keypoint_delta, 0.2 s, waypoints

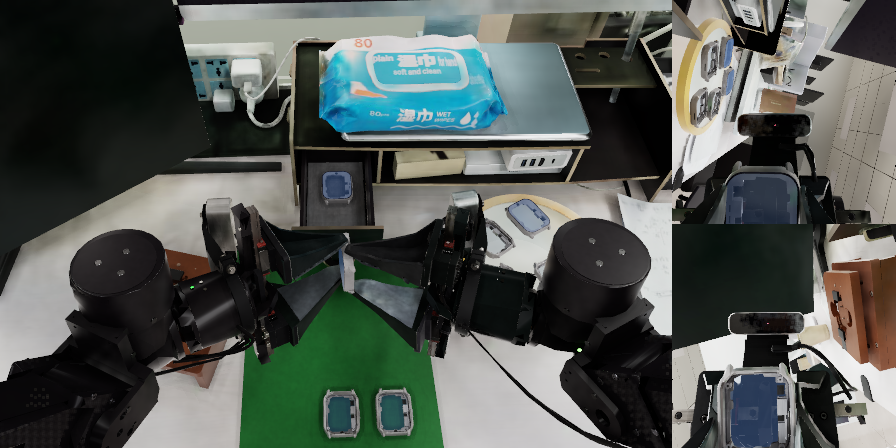R 19 426 265, -94 10 33, 2 97 -24, 37. L 0 429 277, 87 11 48, 0 -97 23, 36. Camera 604, 0 80 60, 100 0 0

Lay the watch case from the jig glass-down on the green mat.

R500500500501507497501490502 L499501501497486505499510499
